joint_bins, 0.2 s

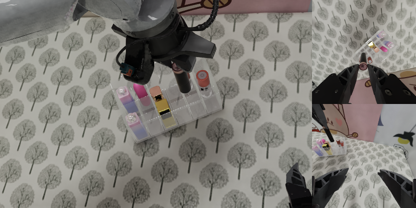R joints -117 -78 123 -135 -2 50 48, 363 -304 132, 79 20 -58, 27 -96 2, 79. L joints -19 -94 31 -60 -1 -46 -56, 500 -83 173, 13 -4 -99, 29 96 0, 20. Camera 170 -217 713, 42 26 -87, 14 -97 -21

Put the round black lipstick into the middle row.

128 128 128 128 128 128 128 255 124 150 127 104 154 115 146 0
